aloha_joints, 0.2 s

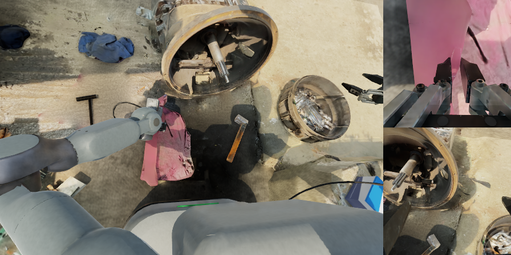R joints -133 28 103 113 64 -35 -33, 419 -456 549, 75 30 -59, 37 -93 0, 101. L joints 21 -47 61 -88 -106 26 -34, 374 127 78, 16 -21 -96, -18 -97 18, 11. Camera 150 196 1028, 22 -23 -95, -6 -97 22
[0.370, -0.814, 1.062, -1.538, -1.842, 0.447, -0.595, 0.11, -2.321, 0.495, 1.797, 1.972, 1.120, -0.612, -0.575, 1.00]

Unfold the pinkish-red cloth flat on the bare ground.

[0.362, -0.745, 1.052, -1.529, -1.826, 0.464, -0.446, 0.00, -2.321, 0.495, 1.797, 1.972, 1.120, -0.612, -0.575, 1.00]
